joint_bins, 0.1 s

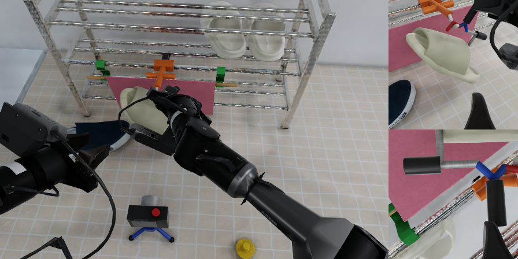R joints 51 118 -110 -51 39 -79, 447 91 270, 86 29 -43, 1 81 59, 36. L joints 1 51 -57 -36 49 40, 272 209 326, 76 -41 -50, -47 -88 0, 40. Camera 10 11 764, 58 5 -81, 8 -100 0

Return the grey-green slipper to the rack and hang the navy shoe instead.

127 131 124 131 128 125 92 128 128 128 128 128 128 102
